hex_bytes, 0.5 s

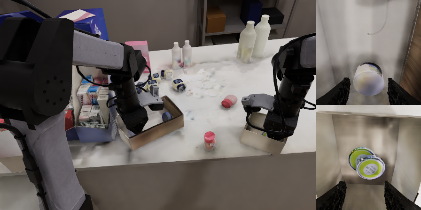R 280 502 382, 0 100 -1, 52 1 85, 49. L -117 510 440, 1 100 -1, 46 -1 -89, 47. Camera 549, -6 69 72, 100 9 0

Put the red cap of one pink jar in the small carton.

8E776B5548057F08897DA7F580C7077FA7FA7FF822
